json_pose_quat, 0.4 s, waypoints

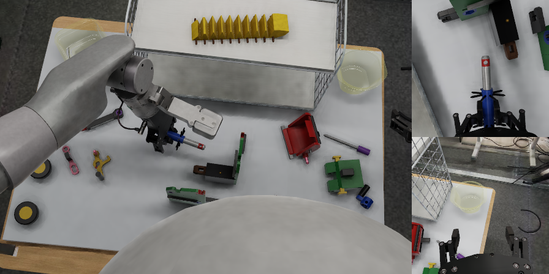R 467 -318 174, 80 21 -57, 27 -96 2, 71. L 414 144 60, -6 -24 -97, -97 25 0, 16. Camera 96 34 1021, 32 4 -95, 11 -99 0
{"right": {"position": [0.467, -0.318, 0.174], "rotation": [0.055, -0.876, -0.125, -0.463], "gripper": 0.071}, "left": {"position": [0.414, 0.144, 0.060], "rotation": [0.099, 0.605, -0.786, 0.079], "gripper": 0.016}}

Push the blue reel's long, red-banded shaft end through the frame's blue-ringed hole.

{"right": {"position": [0.454, -0.287, 0.161], "rotation": [0.057, -0.862, -0.183, -0.470]}, "left": {"position": [0.407, 0.123, 0.047], "rotation": [0.133, 0.641, -0.754, 0.051], "gripper": 0.000}}
